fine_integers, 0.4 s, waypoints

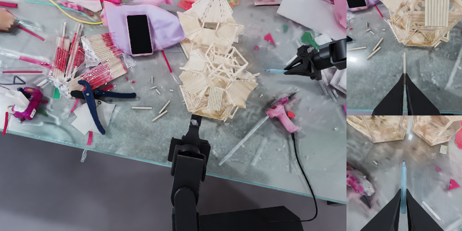R 594 -106 48, 22 59 -78, 98 -14 17, 11. L 377 263 45, 66 -19 -72, -27 -96 0, 3. Camera 152 368 699, 42 -9 -90, -10 -99 5
59443,-10579,4838,-19927,-18307,-8539,1069,37720,26311,4478,28006,-3898,11212,302

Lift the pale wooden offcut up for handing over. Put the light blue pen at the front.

59419,-14086,8540,-19917,-18225,-8713,0,36048,28007,7376,27845,-4559,11291,0
